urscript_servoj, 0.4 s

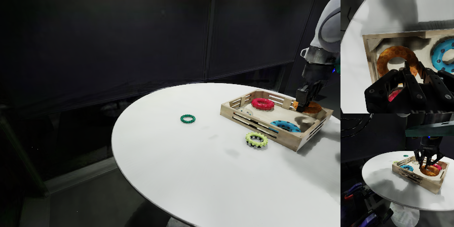R joints -5 10 -12 -130 1 141 -18, 511 -152 68, 0 1 -100, 0 100 1, 25. Camera 292 542 365, 76 -43 -49, -51 -86 -4
servoj([-0.0810, 0.1821, -0.2162, -2.2688, 0.0253, 2.4548, -0.3056])
rq_move(184)

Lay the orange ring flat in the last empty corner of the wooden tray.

servoj([-0.0893, 0.2742, -0.2059, -2.2751, 0.0515, 2.5467, -0.3233])
rq_move(254)
